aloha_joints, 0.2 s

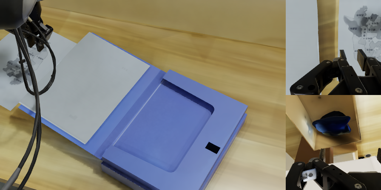R joints -4 -62 -8 -162 -3 126 -7, 347 -361 376, 45 2 -89, -1 100 1, 87. L joints -26 14 57 -136 -18 141 45, 429 571 116, 0 0 -100, -2 100 0, 26. Camera -78 -110 954, 50 33 -80, 55 -83 0
[-0.452, 0.243, 1.000, -2.367, -0.322, 2.463, 0.780, 0.29, -0.062, -1.086, -0.133, -2.824, -0.048, 2.199, -0.126, 1.00]

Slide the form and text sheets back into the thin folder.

[-0.543, 0.190, 1.043, -2.423, -0.232, 2.508, 0.671, 0.30, -0.062, -1.086, -0.133, -2.824, -0.048, 2.199, -0.126, 1.00]
